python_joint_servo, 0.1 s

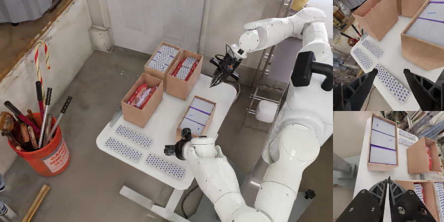R joints -41 -12 39 -134 18 41 53, 349 -121 187, 32 44 -84, 93 1 36, 0. L joints -8 -2 31 -134 -60 39 3, 370 211 126, 52 -28 -81, -74 -62 -27, 65. Camera 144 737 1211, 26 -51 -82, -89 -45 0
right.servo_j([-0.708, -0.213, 0.680, -2.344, 0.322, 0.711, 0.924])
right.gripper.move(0.000)
left.servo_j([-0.133, -0.030, 0.541, -2.336, -1.044, 0.673, 0.047])
left.gripper.move(0.065)

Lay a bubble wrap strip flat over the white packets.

left.servo_j([-0.083, -0.045, 0.575, -2.353, -1.310, 0.604, 0.358])
left.gripper.move(0.066)
